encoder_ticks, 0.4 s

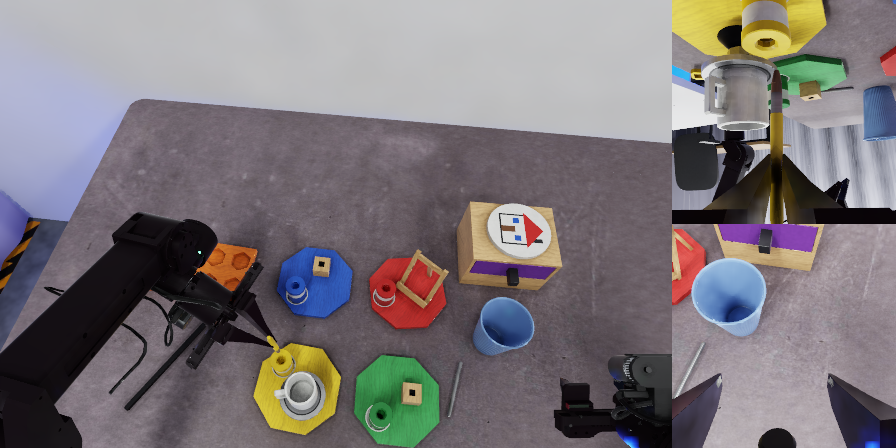R joints -6 64 63 -53 -9 -12, 294 -314 200, 57 8 -82, 14 -99 0, 69. L joints -8 117 94 -85 54 -65, 316 123 144, -28 -78 -55, 93 -37 6, 7. Camera 152 -4 782, 51 7 -86, 12 -99 -1
1976,2780,2764,1448,1949,1911,69,1961,3379,3118,1081,2666,1313,7

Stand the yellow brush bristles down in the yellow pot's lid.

1976,2780,2764,1448,1949,1911,70,1959,3387,3088,1111,2675,1275,0
